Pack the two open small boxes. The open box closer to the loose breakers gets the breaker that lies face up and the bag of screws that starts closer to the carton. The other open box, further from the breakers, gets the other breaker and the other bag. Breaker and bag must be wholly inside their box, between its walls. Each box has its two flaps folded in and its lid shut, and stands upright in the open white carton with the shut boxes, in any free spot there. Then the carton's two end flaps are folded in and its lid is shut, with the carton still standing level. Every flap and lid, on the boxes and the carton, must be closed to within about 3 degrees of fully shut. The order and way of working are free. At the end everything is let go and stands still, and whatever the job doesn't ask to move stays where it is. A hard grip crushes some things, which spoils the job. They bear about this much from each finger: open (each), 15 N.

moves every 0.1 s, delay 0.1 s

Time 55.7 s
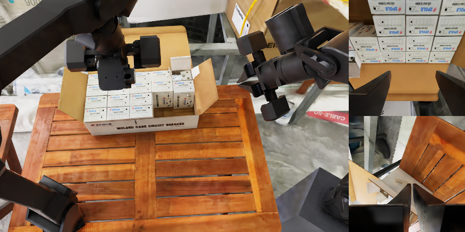C559 R542630347455579542538560430004 L474620353496594534400499493061

R484525495534472511494 L562509512500498500514
R484524495537473510494 L561508513501497499508
R490514496523484506500 L560508513501498499514
R497504499508495502500 L560508513500498499507
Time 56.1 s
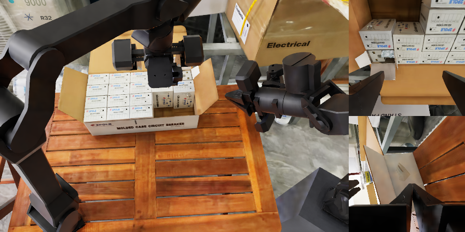C559 R536639346427548549544587480000 L497624358496594535400499491079

L536505508500499500505
L511501503
hold
hold
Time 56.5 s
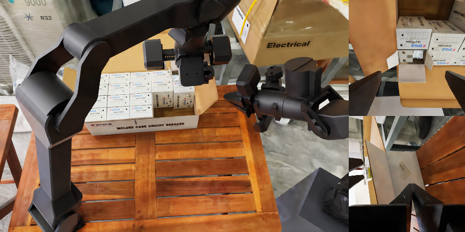C559 R536640346426546549544588483000 L509626360495594535401499490086

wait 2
L503510506499500506500
L504518511499499512500
L503522509499499509500
L501521503500500503500
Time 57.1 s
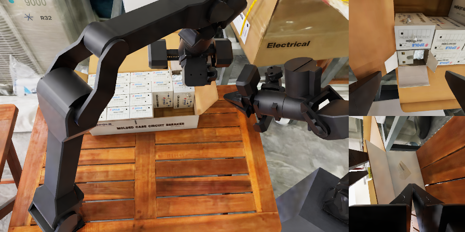C559 R536640346426546549544588483000 L510631363486593534401489490086

L500512501
L501505500
L500499501500500498493
L499498500500500496493
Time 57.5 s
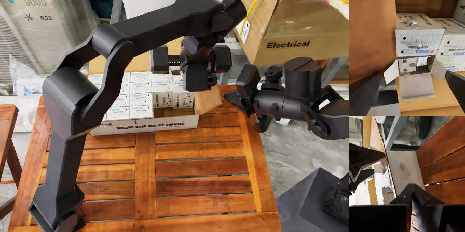C559 R536640346426546549544588483000 L510635363485593534401488489083

L499497500500500495492
L499497500501500494500
L498497500501501495484
L496497500501500496492
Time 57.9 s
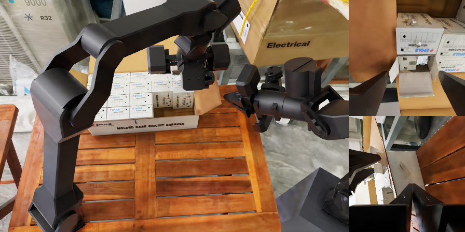C559 R536640346426546549544588483000 L510634363492593535401495489067

L498498500500500497481
L499499500500500499492
L500503500500500500478
L500506500500500500493
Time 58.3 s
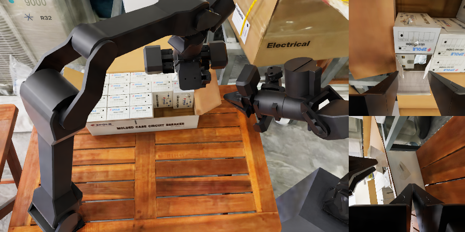C559 R536641346426546549544588483000 L509633363495594535401498490039

L500508500500500500478
L500508501500500500493
L501505500500500500491
L500502500500500500508
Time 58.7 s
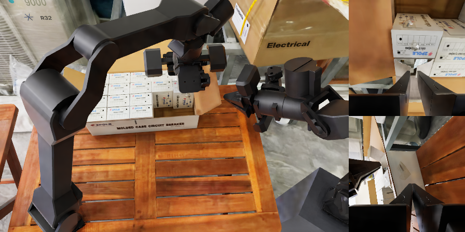C559 R536641346426546549544588483000 L509636363495594535401498490014

L500484499500500500492
L500466498500500500494
L500474499
L499492499
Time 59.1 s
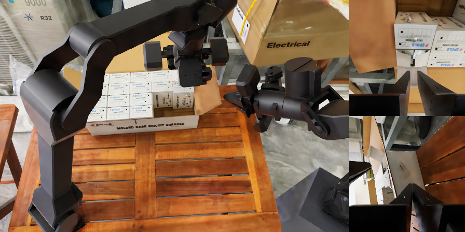C559 R536641346426546549544588483000 L509629363495594535401498490011

hold
hold
hold
L495497516495501495487
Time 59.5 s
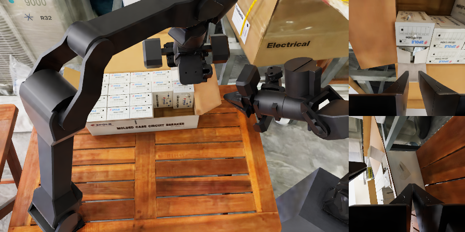C559 R536641346426546549544588483000 L509628363495594535401498490013

L490493531491503491487
L491497536494502493500
L496503533
L500515516
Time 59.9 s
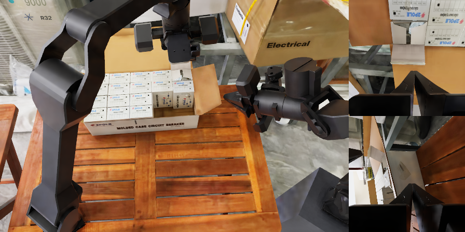C559 R536641346426546549544588483000 L506627374503596527401505491000

L501523503
L501517498
L501505499
L501495495
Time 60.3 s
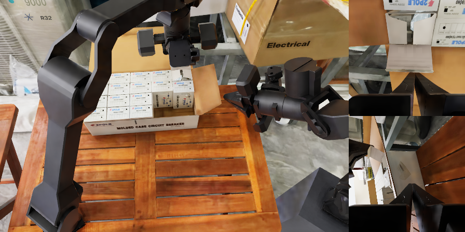C559 R536641346426546549544588483000 L506634376502596527401505491000

L501494488
L501494487
L501495489
L501496490
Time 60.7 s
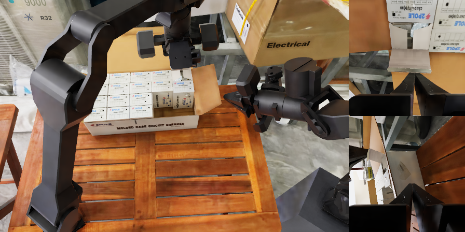C559 R536641346426546549544588483000 L506632372503596527401505491000

L501498491
L501500488
L501501485
L502505484
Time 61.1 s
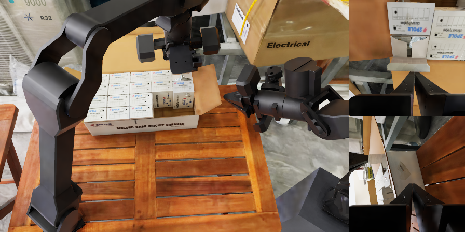C559 R536641346426546549544588483000 L506631368503596527401505491000

L502507485
L502512488
L501514491
L501513494
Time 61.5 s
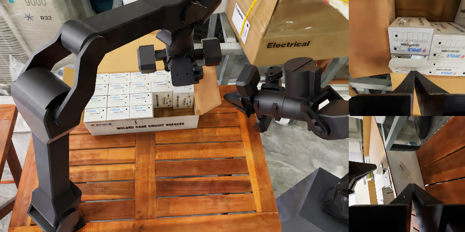C559 R536641346426546549544588483000 L507634362503596527401505491000

L501512496
L501506499
hold
hold
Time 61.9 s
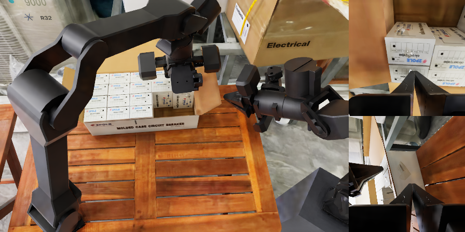C559 R536641346426546549544588483000 L507637361503596528401506491000

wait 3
R490497499500497500500 L492482497498500499514
R482496499500493500500 L484463495497500499508
R484486498499495500500 L459465488492498496527
R493478498 L438476482488496493515
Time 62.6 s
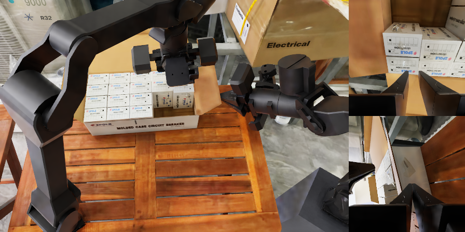C559 R532639346424546545545588485000 L502629360504597524401506490013

R491475498498498496500 L428484480487493489537
R486476498498496494500 L429483479488491488519
R481481497497497493500 L430483479491486486534
R479486498497499494500 L429483480493483485520
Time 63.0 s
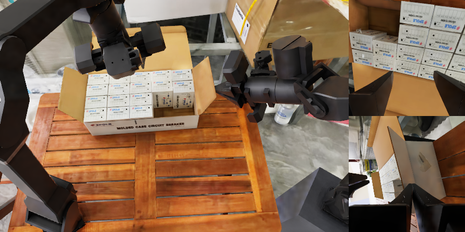C559 R527630345425552541551585484000 L474621352517598509405519477058

R477491498497500494500 L430489483496484487524
R478497498496500494500 L432495485499486490509
R478502498496500493500 L449514491500493495507
R478505499496500493500 L465528497
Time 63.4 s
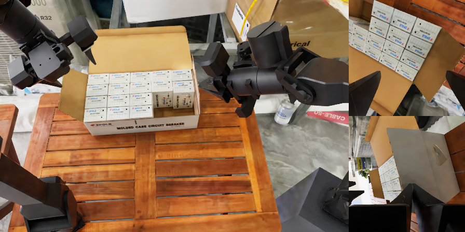C559 R518626344430560538558580481000 L447618346531595509416532456087

R480508499496500493500 L488537500
R481511499496500493500 L501538501
R484514499497500493500 L514519501
R486517500497501493500 L519500501
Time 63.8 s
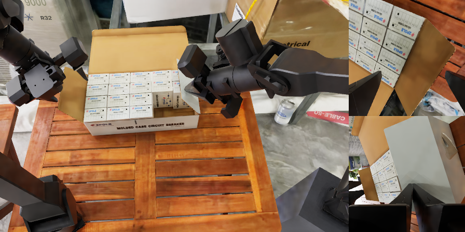C559 R510630344436569534565572477000 L443631346532594509416533456086

R491518500497501495500 L519485501
R494517501498500496500 L516480501
R498512500 L518481501
R499504500 L520484501
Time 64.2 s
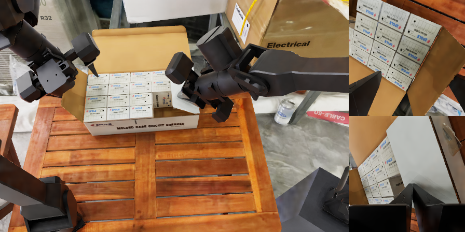C559 R507636344441574532570567474000 L450627346532594509416532456086

L524493501500499505500
L527499501500499509500
L526508502500500510500
L523512502500500510500
